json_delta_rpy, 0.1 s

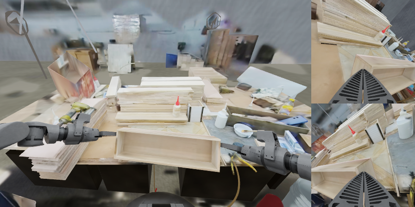R 316 -306 159, 73 45 -51, 15 -84 -52, 0. L 399 254 155, 54 -64 -55, -38 -77 52, 0. Base. Camera -119 24 659, 86 0 -51, 0 -100 0

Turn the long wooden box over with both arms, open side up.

{"right": {"position": {"x": 1.6, "y": -1.3, "z": -1.1}, "rotation": {"roll": 0.3, "pitch": 2.2, "yaw": -0.3}}, "left": {"position": {"x": 1.5, "y": -0.5, "z": -0.2}, "rotation": {"roll": 0.2, "pitch": 2.3, "yaw": 0.1}}}
